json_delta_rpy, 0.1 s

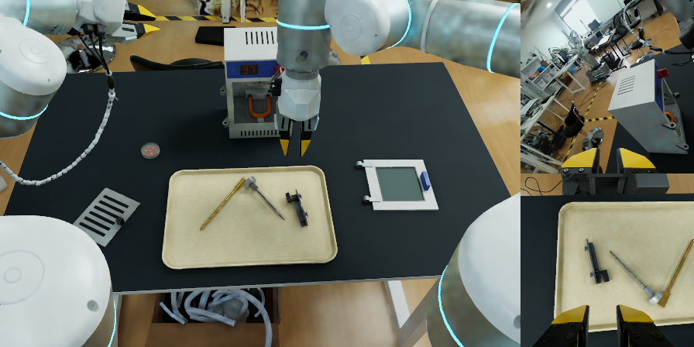R 714 -76 127, -33 2 -94, 4 100 0, 26. L 871 214 347, 60 -63 -49, -77 -28 -57, 15. Camera 76 26 857, 62 -3 -79, -4 -100 1

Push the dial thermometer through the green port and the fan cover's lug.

{"right": {"position": {"x": 1.5, "y": 18.4, "z": -12.6}, "rotation": {"roll": -0.7, "pitch": -0.2, "yaw": 7.0}}}
